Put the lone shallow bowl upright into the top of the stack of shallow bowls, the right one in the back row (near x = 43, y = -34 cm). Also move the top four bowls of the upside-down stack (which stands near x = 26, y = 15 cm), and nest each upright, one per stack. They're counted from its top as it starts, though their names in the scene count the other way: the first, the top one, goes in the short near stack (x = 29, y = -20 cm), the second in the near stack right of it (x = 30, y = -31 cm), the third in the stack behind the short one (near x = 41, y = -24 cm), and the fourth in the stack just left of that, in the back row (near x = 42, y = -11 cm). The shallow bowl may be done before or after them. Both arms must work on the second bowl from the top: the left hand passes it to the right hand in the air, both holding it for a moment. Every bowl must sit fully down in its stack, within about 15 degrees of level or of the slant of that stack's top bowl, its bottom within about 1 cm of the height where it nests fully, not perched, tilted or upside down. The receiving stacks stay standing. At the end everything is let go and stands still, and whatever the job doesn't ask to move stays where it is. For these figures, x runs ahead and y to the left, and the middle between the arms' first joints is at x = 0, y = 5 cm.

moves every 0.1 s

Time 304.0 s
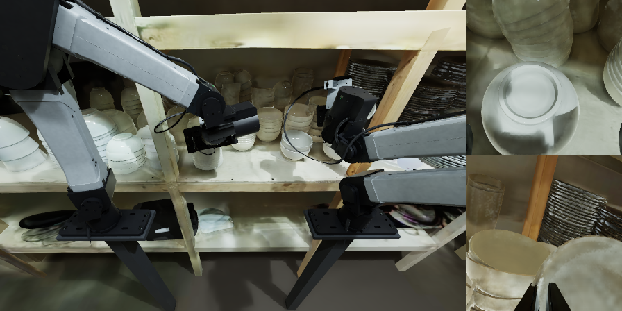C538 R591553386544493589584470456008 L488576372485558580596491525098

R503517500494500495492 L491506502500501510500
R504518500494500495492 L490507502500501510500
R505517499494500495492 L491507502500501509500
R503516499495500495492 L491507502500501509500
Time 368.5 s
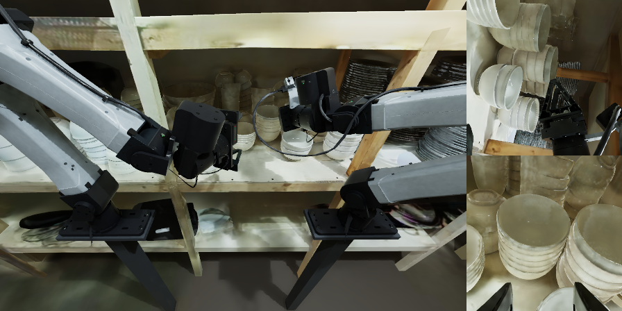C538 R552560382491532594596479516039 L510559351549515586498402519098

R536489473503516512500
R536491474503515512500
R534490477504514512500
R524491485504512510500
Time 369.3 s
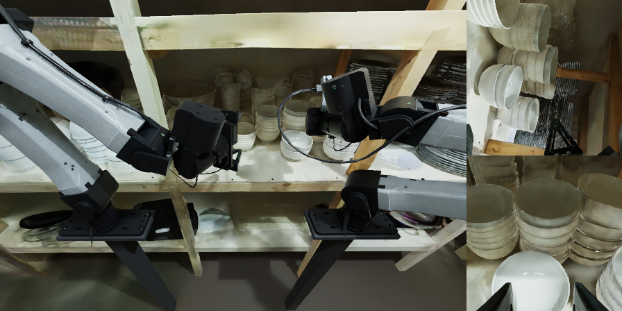C538 R568558370505531595599490498039 L510559351549515586498402519098

R513483493506506508500
R511485494505506507500
R510486494505505507500
R509486494505505507500
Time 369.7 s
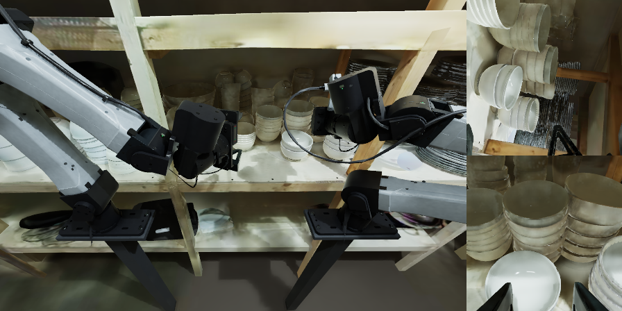C538 R571557367507530595600493495039 L510559351549515586498402519098

R509486494505505507500
R509486495504505506500
R507487497504504506500
R505488499505503506500
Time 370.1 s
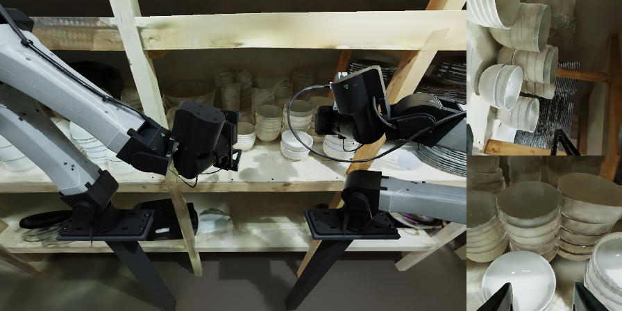C538 R572556366508530595600495493039 L510559351549515586498402519098

R504490499504502505500
R503491499504502504500
R502492500503502503500
R503492500503502503500
R503492500503502503500
R503492500503502503500
R502492500503502503500
R502492500503502503500
R502492500503502503500
R503492500503502503500
R502492500503502503500
R502492500503502503500
R502492500503502503500
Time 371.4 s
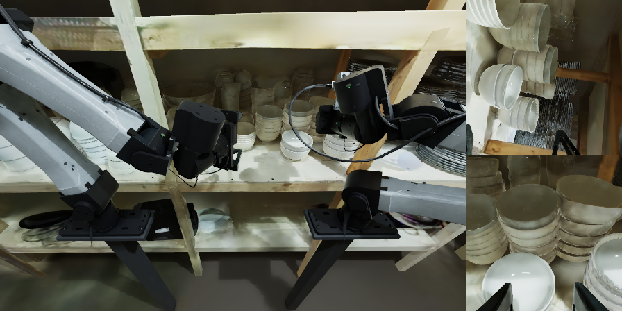C538 R572555366509529595600496492039 L510559351549515586498402519098

R502492500503502503500
R502493500503502503500
R501494500502501503500
R501494500502501503500
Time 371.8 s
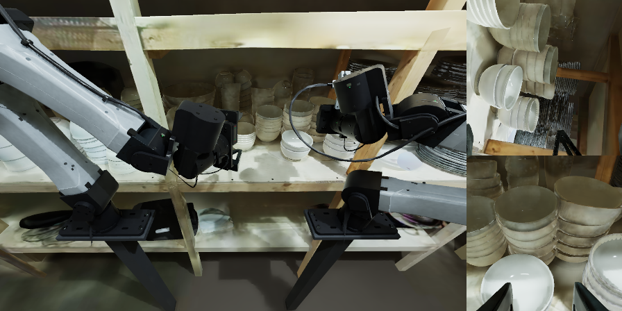C538 R573555366509528595600497491039 L510559351549515586498402519098

R500494500502501503500
R500494500502501503500
R501495500502501503500
R500495500
R500495500
R500495500
R500495500
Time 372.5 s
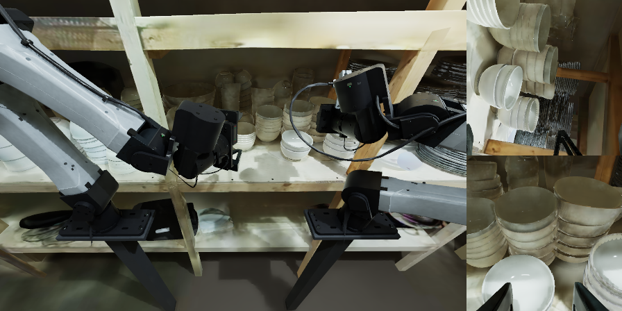C538 R573554366510528595600498491039 L510559351549515586498402519098

R500495500
R500496500
R500497500
hold
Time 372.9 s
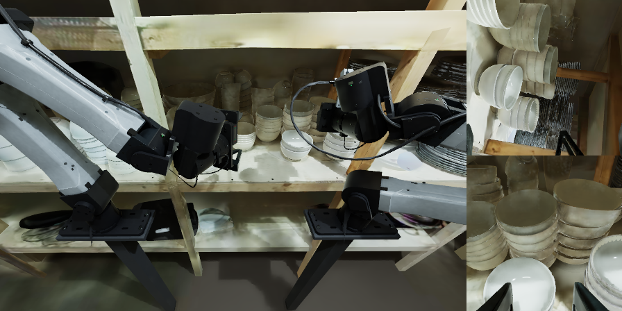C538 R573554366510527596600499490039 L510559351549515586498402519098

hold
hold
hold
hold
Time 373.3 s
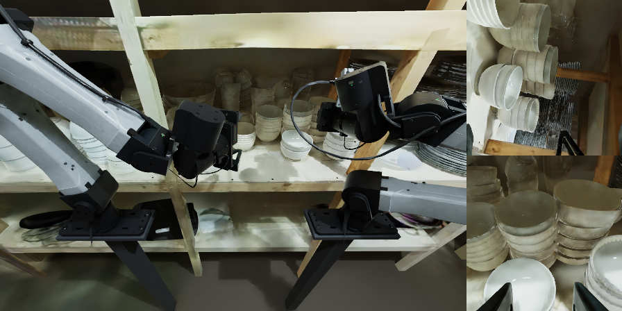C538 R573553366510527596600499490039 L510559351549515586498402519098

hold
hold
hold
hold
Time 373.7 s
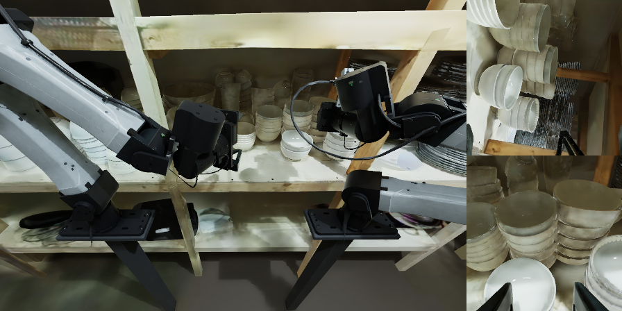C538 R573553366510527596600499490039 L510559351549515586498402519098

done
